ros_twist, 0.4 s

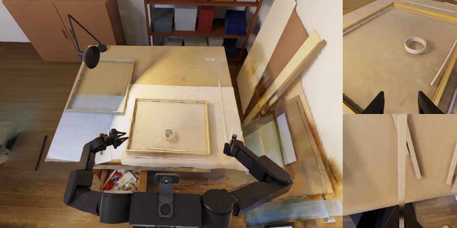R 388 -394 71, 1 4 -100, -28 -96 -5, 4. L 448 282 186, 51 -79 -35, -84 -54 0, 33. Camera -96 -19 1330, 53 1 -85, 3 -100 1

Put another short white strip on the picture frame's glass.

right_twist: {linear: {x: 0.021, y: 0.145, z: -0.001}, angular: {x: 0.08, y: -0.02, z: 0.08}}
right_gripper: {position: 0.000}
left_twist: {linear: {x: 0.000, y: 0.000, z: 0.000}, angular: {x: 0.00, y: 0.00, z: 0.00}}
left_gripper: {position: 0.035}
